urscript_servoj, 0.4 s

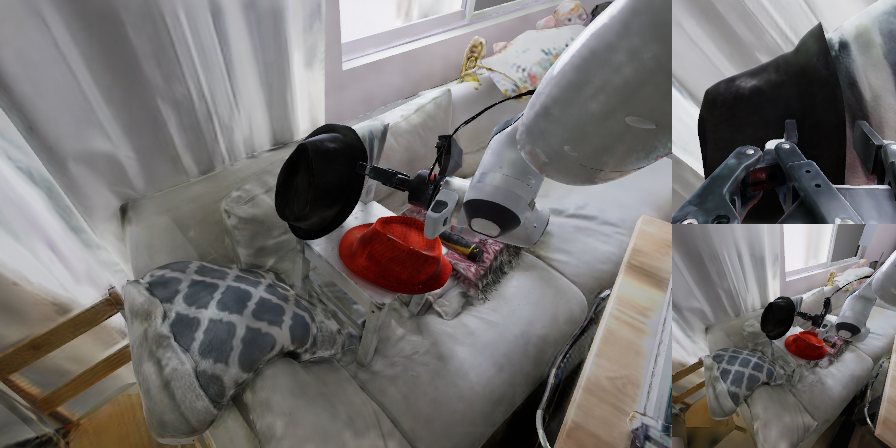R joints 65 56 -45 -135 -156 103 71, 644 97 442, 99 15 4, 14 -76 -63, 42. Camera 262 567 847, 53 -51 -68, -73 -68 -6
servoj([1.1389, 0.9825, -0.7830, -2.3546, -2.7274, 1.8032, 1.2435])
rq_move(127)

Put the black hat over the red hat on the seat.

servoj([1.1302, 1.0070, -0.7813, -2.3174, -2.7256, 1.8466, 1.2475])
rq_move(128)
